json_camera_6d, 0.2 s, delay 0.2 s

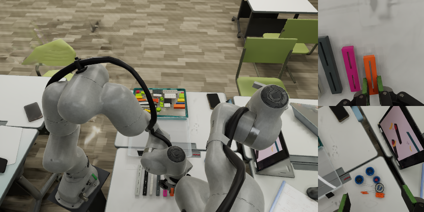R 355 65 908, 16 27 95, 92 30 -24, 87. L 63 409 1091, 0 67 74, 100 4 -4, 17. Camera 1109, 0 -68 -74
{"right": {"position": [0.355, 0.065, 0.908], "rotation": [0.345, -0.918, 0.197, 0.925, 0.295, -0.241], "gripper": 0.087}, "left": {"position": [0.063, 0.409, 1.091], "rotation": [0.054, -0.738, 0.673, 0.999, 0.041, -0.036], "gripper": 0.017}}

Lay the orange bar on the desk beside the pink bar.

{"right": {"position": [0.355, 0.065, 0.908], "rotation": [0.345, -0.918, 0.197, 0.924, 0.295, -0.241], "gripper": 0.088}, "left": {"position": [0.064, 0.417, 1.101], "rotation": [0.053, -0.740, 0.670, 0.999, 0.037, -0.037], "gripper": 0.000}}
